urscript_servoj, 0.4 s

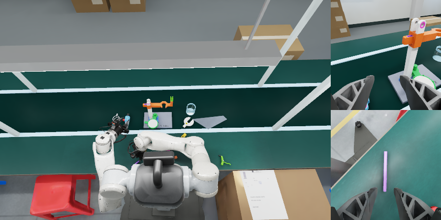R joints -41 -86 6 -85 -18 34 73, 230 162 62, -22 25 -94, 74 67 0, 27. L joints 103 -73 -111 -126 -4 45 -43, 438 239 256, 82 -39 -42, -43 -91 0, 38. Camera -152 -30 1395, 50 0 -86, -2 -100 -1
servoj([-0.7210, -1.5088, 0.0966, -1.4815, -0.3191, 0.5896, 1.2766]) # right
rq_move(171) # right
servoj([1.8059, -1.2712, -1.9394, -2.1957, -0.0718, 0.7938, -0.7426]) # left
rq_move(136) # left

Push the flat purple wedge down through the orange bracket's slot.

servoj([-0.7545, -1.5264, 0.0764, -1.4082, -0.3216, 0.5457, 1.2310]) # right
rq_move(172) # right
servoj([1.8060, -1.2712, -1.9416, -2.1941, -0.0718, 0.7938, -0.7429]) # left
rq_move(135) # left
